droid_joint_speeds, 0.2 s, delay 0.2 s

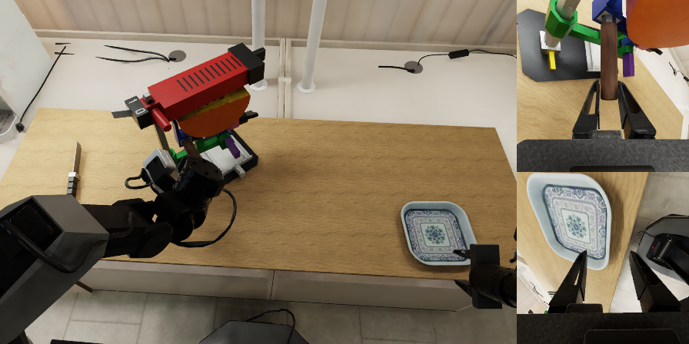R joints -18 99 -26 -7 9 68, 271 -389 95, 46 4 -88, -88 -7 -47, 48. L joints -37 114 -53 -17 30 -73, 394 131 192, 82 4 -58, 44 -69 58, 20. Camera 40 -6 774, 53 4 -85, 7 -100 0

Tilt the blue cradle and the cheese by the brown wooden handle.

[0.00, 0.00, 0.00, 0.00, 0.00, 0.00, 0.46, 0.27, -0.23, 0.51, -0.48, -0.65, 0.53, 0.81]
